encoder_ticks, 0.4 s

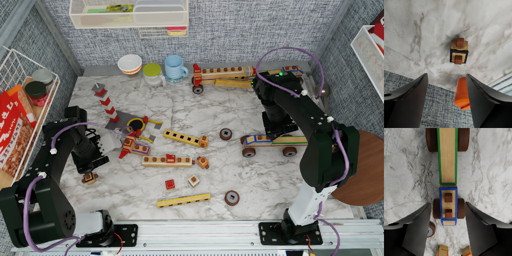R joints 13 105 93 -85 27 105, 321 -275 137, 0 -46 -89, -100 0 0, 49. L joints 11 79 57 -63 -2 75, 221 393 95, 9 4 -100, -89 -45 -10, 54. Camera -117 3 859, 54 1 -84, -1 -100 -2
2201,3239,3101,1082,2356,3241,49,2173,2945,2696,1333,2029,2896,54

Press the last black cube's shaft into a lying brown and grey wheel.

2201,3239,3101,1082,2356,3241,49,2188,2959,2649,1332,2048,2923,54
